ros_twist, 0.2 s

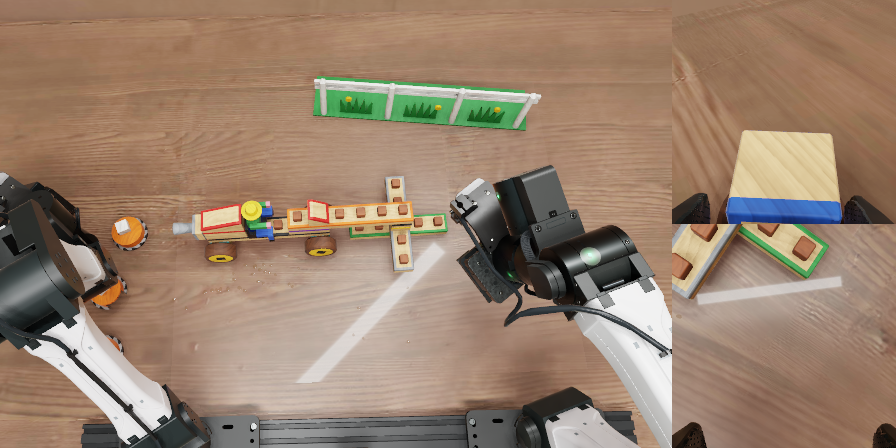R 234 -168 167, 34 12 -93, 59 -80 11, 58. L 375 561 34, 54 79 -29, 82 -57 0, 49. Camera 20 38 903, 33 -1 -94, -2 -100 0

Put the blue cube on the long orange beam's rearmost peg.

right_twist: {linear: {x: 0.000, y: 0.000, z: 0.000}, angular: {x: 0.00, y: 0.00, z: 0.00}}
right_gripper: {position: 0.058}
left_twist: {linear: {x: 0.000, y: 0.000, z: 0.000}, angular: {x: 0.00, y: 0.00, z: 0.02}}
left_gripper: {position: 0.045}
